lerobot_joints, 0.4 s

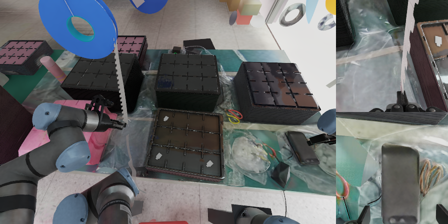R joints -115 -88 -124 -54 93 -32, 346 -622 119, 8 1 -100, 12 -99 0, 87. L joints -52 -49 -144 -70 61 50, 346 261 174, 38 -33 -86, -29 -93 22, 2. Camera 66 1 750, 53 9 -84, 9 -99 -4
{"right_j1.pos": -114.7, "right_j2.pos": -88.0, "right_j3.pos": -124.0, "right_j4.pos": -54.1, "right_j5.pos": 92.6, "right_j6.pos": -32.0, "right_grip.pos": 100, "left_j1.pos": -52.4, "left_j2.pos": -49.1, "left_j3.pos": -144.0, "left_j4.pos": -70.0, "left_j5.pos": 60.5, "left_j6.pos": 49.9, "left_grip.pos": 2}

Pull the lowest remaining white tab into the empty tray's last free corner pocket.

{"right_j1.pos": -114.7, "right_j2.pos": -88.0, "right_j3.pos": -124.0, "right_j4.pos": -54.1, "right_j5.pos": 92.6, "right_j6.pos": -32.0, "right_grip.pos": 100, "left_j1.pos": -48.8, "left_j2.pos": -45.3, "left_j3.pos": -143.1, "left_j4.pos": -76.7, "left_j5.pos": 60.1, "left_j6.pos": 54.1, "left_grip.pos": 0}
